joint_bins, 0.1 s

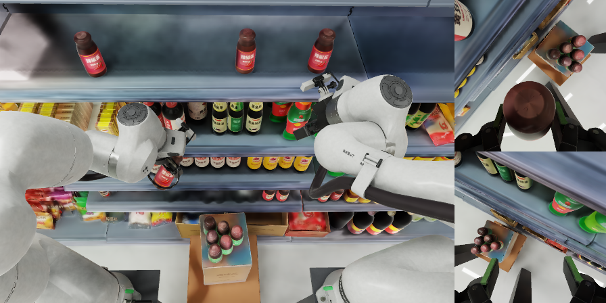R joints 17 -38 -2 -164 9 151 -19, 408 -229 286, 39 21 -90, 49 -87 1, 80. L joints -27 -12 4 -163 -3 161 28, 368 187 129, 14 -10 -99, -72 -69 -3, 57. Camera -119 24 1025, 52 -2 -85, -1 -100 2

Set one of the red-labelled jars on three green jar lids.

124 124 130 128 128 129 133 238 126 137 127 130 121 132 139 118
